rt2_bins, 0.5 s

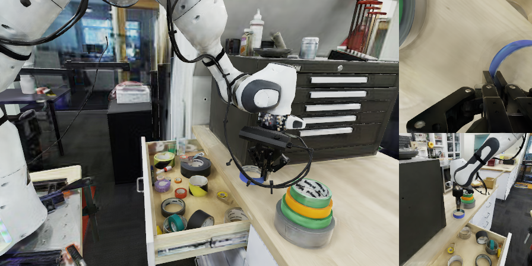R 668 -84 58, 0 0 -100, -42 91 0, 3. Camera 186 -539 439, 43 83 -36, 89 -45 4

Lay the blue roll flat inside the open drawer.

0 53 181 96 127 129 103 255
